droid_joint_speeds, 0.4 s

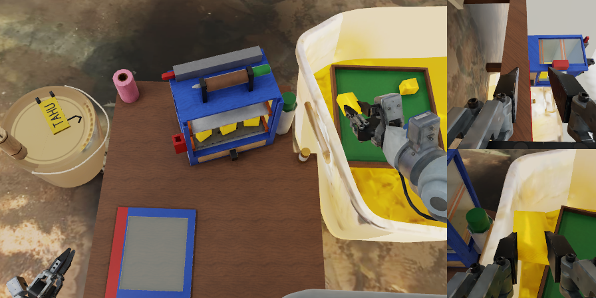R joints -124 -28 61 123 98 8 28, 534 -182 221, 79 32 -52, 37 -93 0, 26. L joints 101 -40 -14 -55 -113 22 83, 226 454 3, 89 -45 0, 0 0 100, 29. Camera 94 79 969, 40 1 -92, 4 -100 0

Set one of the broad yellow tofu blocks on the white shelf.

[-0.34, -0.41, 0.22, 0.28, -0.06, 0.27, 0.54, 0.76, 0.00, 0.00, 0.00, 0.00, 0.00, 0.00, 0.00, 0.71]
